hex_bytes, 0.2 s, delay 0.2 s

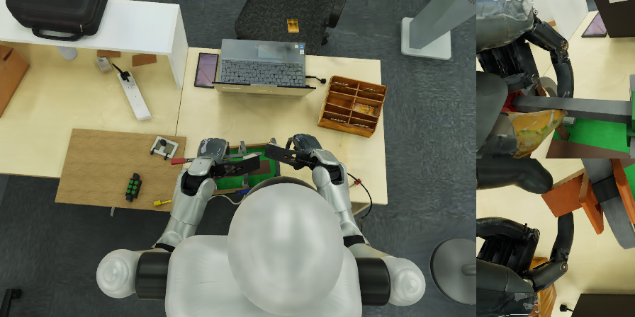R 167 1187 424, -36 93 -3, -7 0 100, 20, tips 29 113 123, 18 142 135, 2 107 74, -19 110 78, -39 109 74. L -33 1161 409, 21 98 2, 11 0 -99, 11, tips 56 -118 110, 55 -136 126, 28 -105 67, 7 -114 72, -12 -119 68. Camera 1323, 0 94 33, 100 0 0

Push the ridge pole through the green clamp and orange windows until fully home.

800800800800800800FFF8008008008008008008008008008008008008008008008007FD800800800800FFF800800800800800800800800800800800800800800800
